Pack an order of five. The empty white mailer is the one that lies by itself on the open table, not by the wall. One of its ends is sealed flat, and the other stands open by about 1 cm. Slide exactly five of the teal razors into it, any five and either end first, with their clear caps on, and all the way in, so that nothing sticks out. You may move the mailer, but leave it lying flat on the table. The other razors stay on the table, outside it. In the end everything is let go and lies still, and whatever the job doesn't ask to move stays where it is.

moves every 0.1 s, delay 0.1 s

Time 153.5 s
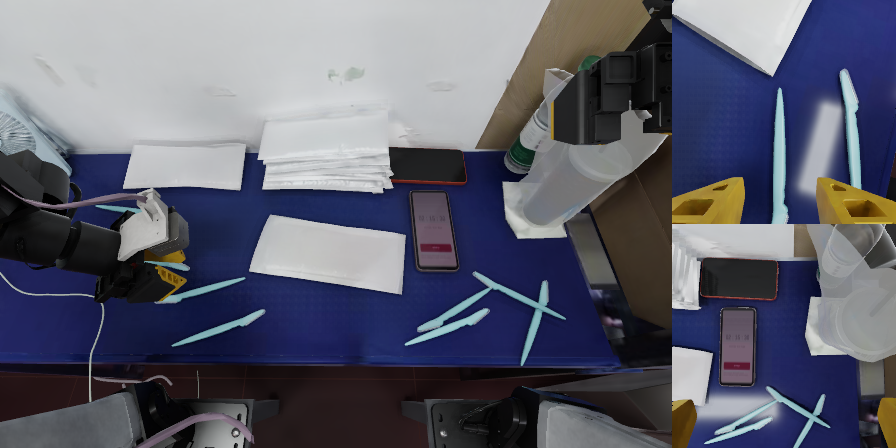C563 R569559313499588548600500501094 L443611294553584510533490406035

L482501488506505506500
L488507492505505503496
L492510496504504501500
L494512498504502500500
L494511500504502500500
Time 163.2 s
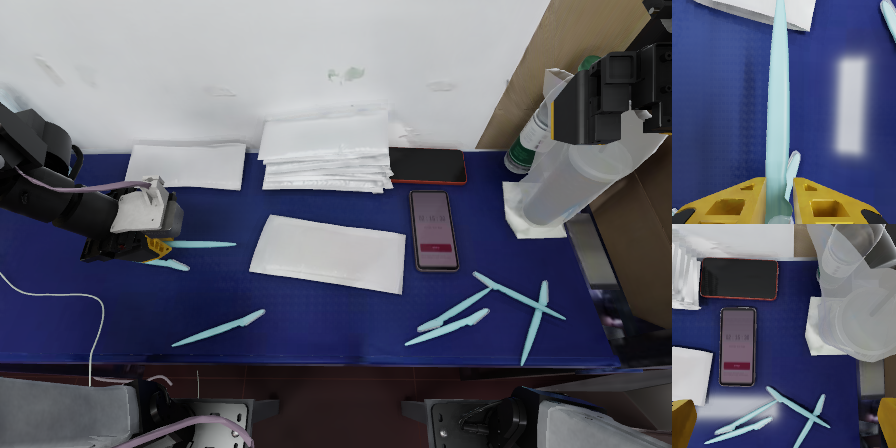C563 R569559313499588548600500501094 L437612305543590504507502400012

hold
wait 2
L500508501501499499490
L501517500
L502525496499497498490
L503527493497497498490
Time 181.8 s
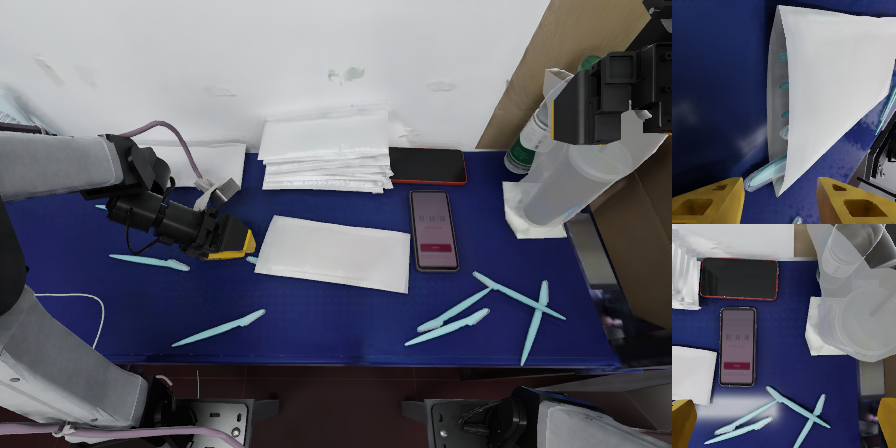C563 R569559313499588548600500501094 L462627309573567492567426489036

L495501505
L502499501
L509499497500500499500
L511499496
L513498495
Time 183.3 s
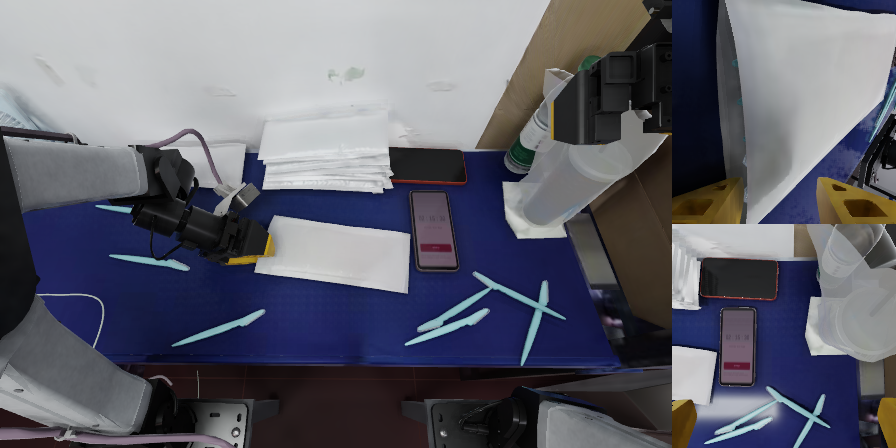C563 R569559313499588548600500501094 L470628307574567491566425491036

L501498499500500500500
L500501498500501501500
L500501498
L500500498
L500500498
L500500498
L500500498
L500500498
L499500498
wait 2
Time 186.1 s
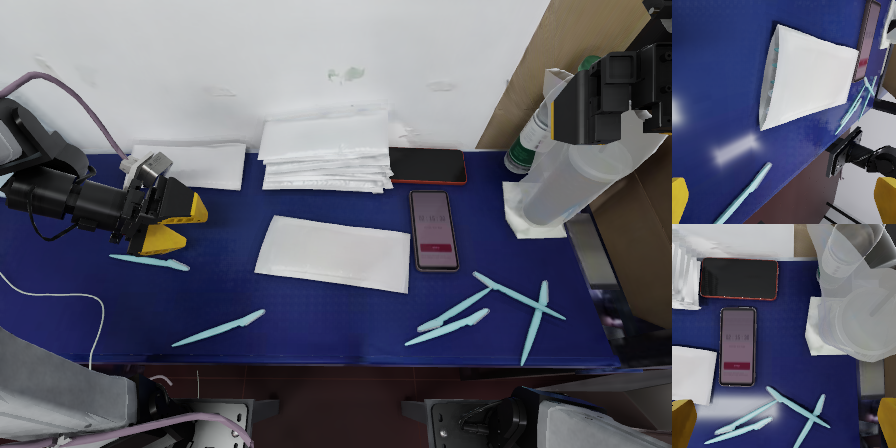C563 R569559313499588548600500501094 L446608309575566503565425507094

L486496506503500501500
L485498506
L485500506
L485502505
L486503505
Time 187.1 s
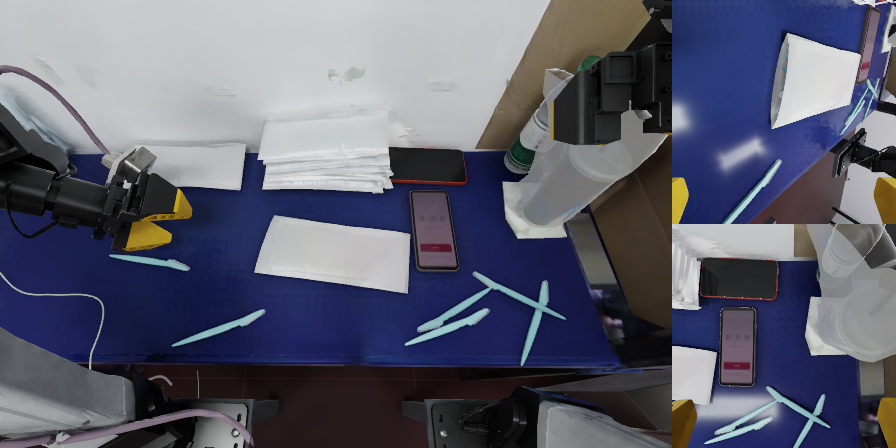C563 R569559313499588548600500501094 L441607310575566506566425505094

L493501504
L493501504
L495502503
L498501502
hold
hold
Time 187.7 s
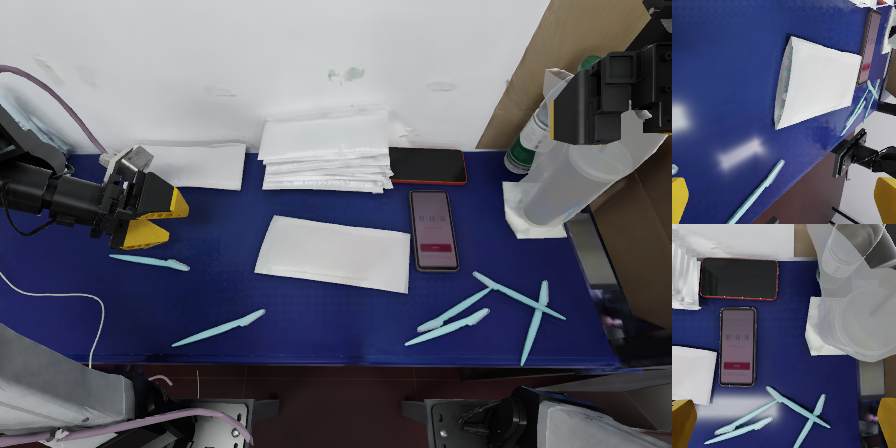C563 R569559313499588548600500501094 L439607311575566506566425505094

hold
hold
hold
hold
hold
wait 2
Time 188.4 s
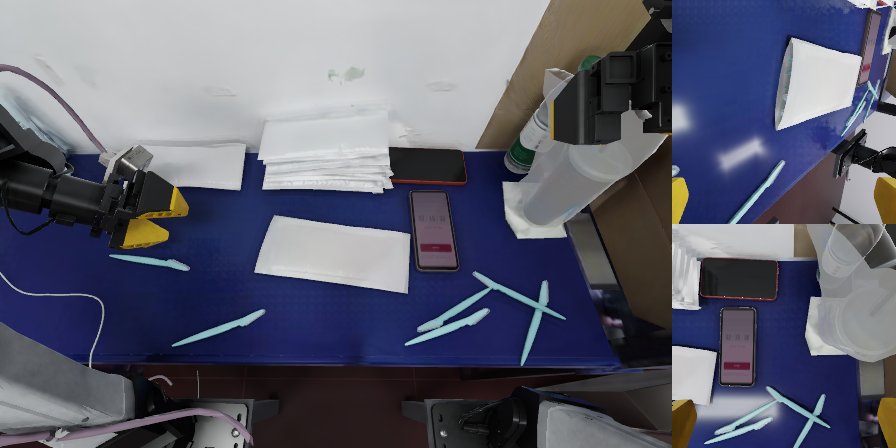C563 R569559313499588548600500501094 L439607311575566506566425505094

hold
hold
hold
hold
hold
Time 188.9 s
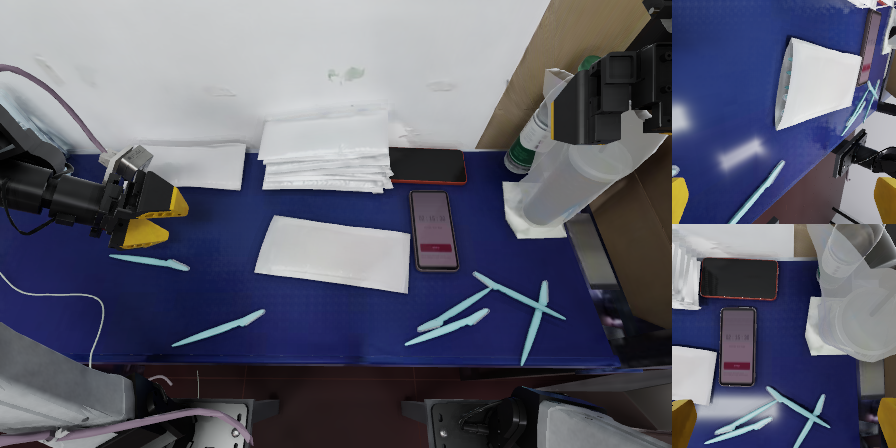C563 R569559313499588548600500501094 L439607311575566506566425505094

done
